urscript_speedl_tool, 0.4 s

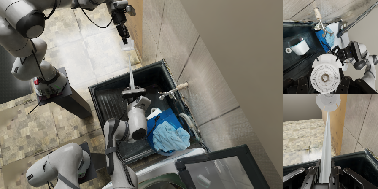R -53 1039 390, -12 48 87, 99 0 14, 24. L -81 926 603, 31 41 -86, -19 -86 -48, 56. Camera 2134, 0 95 31, 100 0 0

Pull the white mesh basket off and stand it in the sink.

speedl(in_tool([-0.034, 0.001, 0.037, -0.25, -0.25, 0.43]), a=5) # right
rq_move(255) # right
speedl(in_tool([-0.022, -0.013, -0.004, 0.23, -0.11, 0.09]), a=5) # left
rq_move(206) # left
